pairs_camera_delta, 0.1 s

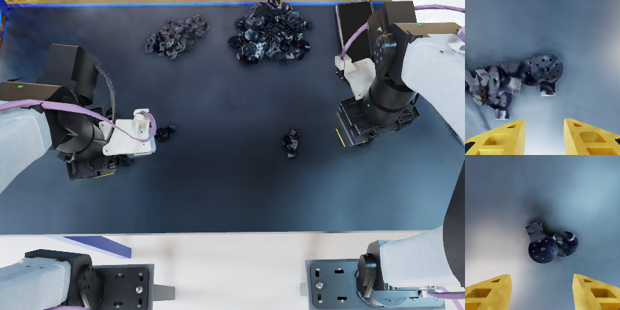R 224 -40 692, 4 34 94, 94 -32 8, 42. L -219 0 691, 0 21 98, 21 96 -21, 23. Camera 701, -3 -32 -95

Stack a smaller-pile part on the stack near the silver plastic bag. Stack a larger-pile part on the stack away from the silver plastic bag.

R: position x=+0 y=+6 z=+22 rotation rx=+0.2 ry=-0.3 rz=-0.8 grip=+1 | L: position x=+1 y=+9 z=+25 rotation rx=+0.6 ry=-0.5 rz=-1.5 grip=-1
